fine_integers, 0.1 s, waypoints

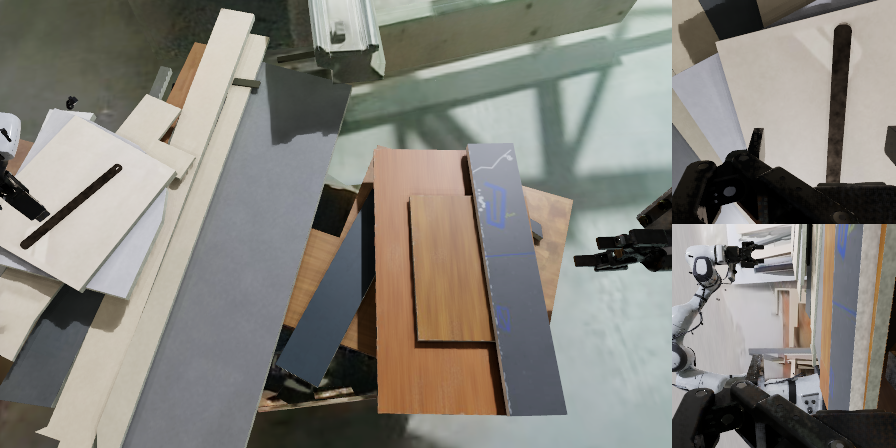R 429 -489 106, 10 99 -4, -1 -4 -100, 88. L 608 467 183, -1 2 -100, 73 68 1, 87. Camera 194 -11 913, 39 -5 -92, -12 -99 0
42930,-48882,10626,-16100,865,-767,8780,60845,46742,18289,-12423,-28694,-223,8744

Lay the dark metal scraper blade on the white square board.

42930,-48882,9426,-16364,890,-755,8780,60424,46590,18489,-12485,-28633,-98,8750
